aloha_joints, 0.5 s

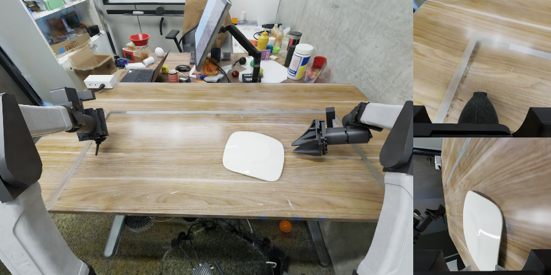R joints -23 141 109 -66 -64 -12, 426 -272 55, 29 85 -43, -10 -42 -90, 32. L joints 22 118 80 -6 4 4, 485 436 46, 69 20 -70, 28 -96 0, 43. Camera 13 24 542, 69 2 -73, 2 -100 -1
[0.385, 2.066, 1.403, -0.109, 0.068, 0.069, 0.58, -0.404, 2.465, 1.903, -1.159, -1.122, -0.208, 0.43]

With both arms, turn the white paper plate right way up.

[0.385, 2.120, 1.377, -0.044, 0.080, 0.076, 1.00, -0.404, 2.466, 1.903, -1.159, -1.122, -0.208, 0.43]
